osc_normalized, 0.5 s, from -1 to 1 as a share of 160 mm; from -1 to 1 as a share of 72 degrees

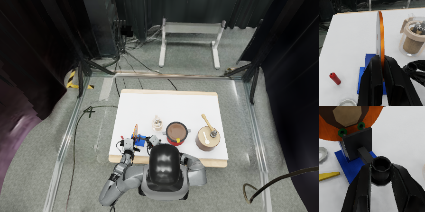R 274 112 94, 61 71 -35, 76 -65 -1, 21. L 245 193 181, 93 -12 -34, -13 -99 -1, 4. Camera -124 22 1224, 50 1 -87, 2 -100 0

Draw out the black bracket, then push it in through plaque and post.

[0.010, 0.077, 0.003, 0.000, 0.000, 0.000, 1.00, 0.000, 0.000, 0.000, 0.000, 0.000, 0.000, 1.00]
